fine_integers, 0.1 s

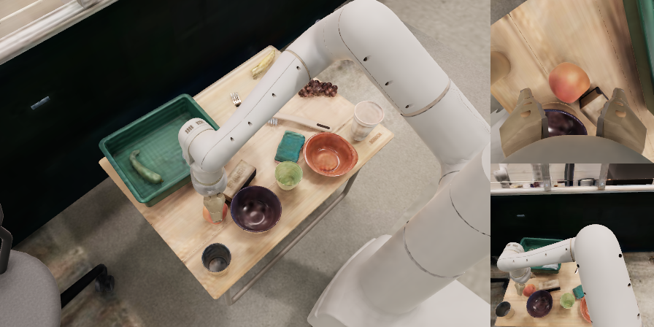R 503 225 97, 0 0 -100, 84 -54 0, 109. Camera 125 509 1088, 34 -38 -86, -74 -68 0
50347,22472,9662,-27535,-15044,40,10940

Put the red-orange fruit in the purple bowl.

50330,22437,9434,-27536,-15069,28,10809
